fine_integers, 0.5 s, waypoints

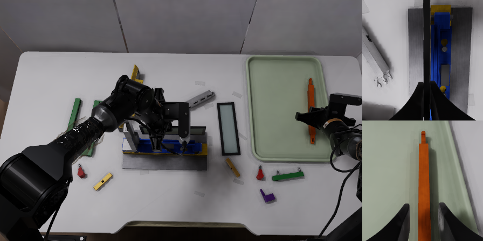R 425 -423 55, 70 -7 -71, -10 -99 0, 26. L 325 37 143, 5 -27 -96, -100 0 -5, 5. Camera 32 2 929, 37 0 -93, 2 -100 1
42545,-42256,5458,28612,-1439,11878,2619,32490,3690,14277,20888,-21020,3402,488

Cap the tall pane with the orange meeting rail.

42528,-42279,5467,28614,-1449,11888,2607,31265,4080,12448,20753,-20935,2680,0
